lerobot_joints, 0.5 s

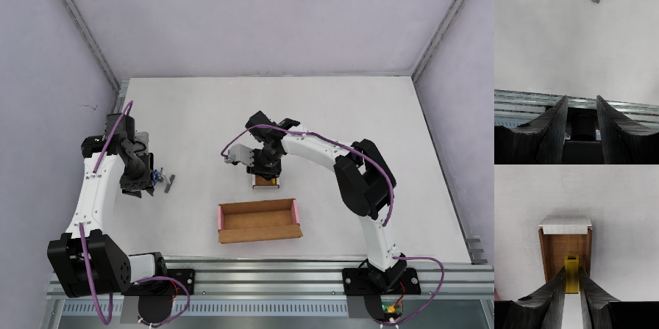R joints 42 121 93 -49 -15 -47, 313 -3 34, 0 34 -94, 100 1 0, 12. L joints 6 74 66 -70 -1 0, 213 332 147, 21 3 -98, 12 -99 -1, 29. Camera -167 21 946, 50 4 -87, 0 -100 -4
{"right_j1.pos": 41.5, "right_j2.pos": 120.7, "right_j3.pos": 93.1, "right_j4.pos": -48.6, "right_j5.pos": -15.3, "right_j6.pos": -47.3, "right_grip.pos": 14, "left_j1.pos": 6.1, "left_j2.pos": 73.5, "left_j3.pos": 66.0, "left_j4.pos": -69.9, "left_j5.pos": -1.1, "left_j6.pos": -0.2, "left_grip.pos": 34}

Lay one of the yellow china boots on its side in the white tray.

{"right_j1.pos": 41.7, "right_j2.pos": 122.4, "right_j3.pos": 93.1, "right_j4.pos": -47.1, "right_j5.pos": -15.2, "right_j6.pos": -47.0, "right_grip.pos": 0, "left_j1.pos": 6.1, "left_j2.pos": 73.5, "left_j3.pos": 66.0, "left_j4.pos": -69.9, "left_j5.pos": -1.1, "left_j6.pos": -0.3, "left_grip.pos": 35}
